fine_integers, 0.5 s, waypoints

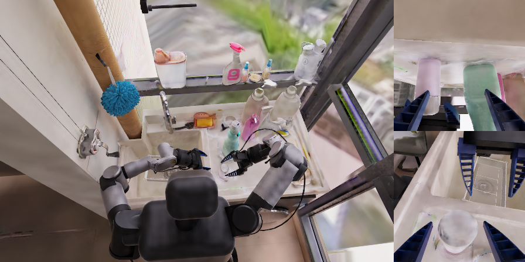R 327 -218 89, -11 82 -57, 99 17 5, 73. L 379 -125 79, 10 -75 -65, 99 15 -2, 77. Camera -138 -32 1265, 52 -3 -85, -8 -100 -1
32680,-21766,8888,-14653,-17744,-8221,7327,37888,-12526,7857,15621,18226,-7332,7690

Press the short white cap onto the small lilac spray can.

33068,-23822,10315,-14636,-17761,-8195,7764,37863,-12539,7842,15609,18217,-7308,7796
